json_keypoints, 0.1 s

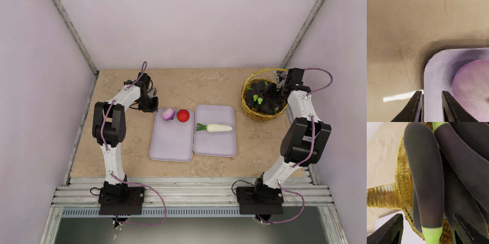R 443 -373 160, 58 20 -79, -41 -77 -49, 48. L 427 185 55, 13 -26 -96, -6 -97 25, 22. Camera -158 18 954, 49 1 -87, 0 -100 -1
{"right": {"points": [374.0, -396.4, 254.6, 457.4, -346.4, 176.3, 429.2, -399.0, 142.7]}, "left": {"points": [411.4, 215.5, 169.6, 426.3, 164.2, 60.0, 428.7, 205.2, 49.4]}}

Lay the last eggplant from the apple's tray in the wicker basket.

{"right": {"points": [325.3, -379.3, 285.0, 420.5, -348.7, 210.3, 390.2, -403.5, 181.1]}, "left": {"points": [404.6, 221.9, 240.1, 424.3, 168.6, 132.3, 428.0, 209.4, 121.2]}}
